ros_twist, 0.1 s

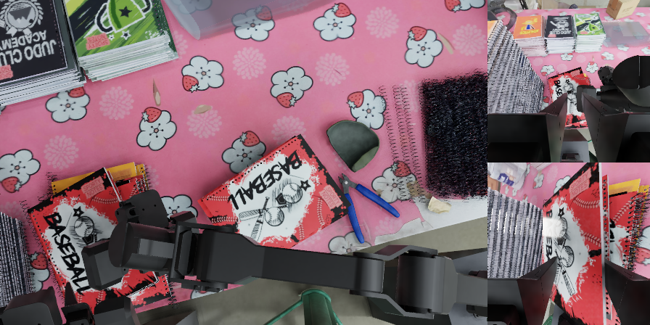R 223 260 115, 26 62 -74, 16 -79 -60, 51. L 165 305 315, 70 -1 -72, -2 -100 0, 18. Camera 134 84 1066, 18 -4 -98, -24 -97 0

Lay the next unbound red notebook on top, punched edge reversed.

right_twist: {linear: {x: 0.003, y: -0.048, z: -0.017}, angular: {x: -0.11, y: -0.03, z: 0.02}}
right_gripper: {position: 0.051}
left_twist: {linear: {x: 0.000, y: 0.000, z: 0.000}, angular: {x: 0.00, y: 0.00, z: 0.00}}
left_gripper: {position: 0.018}
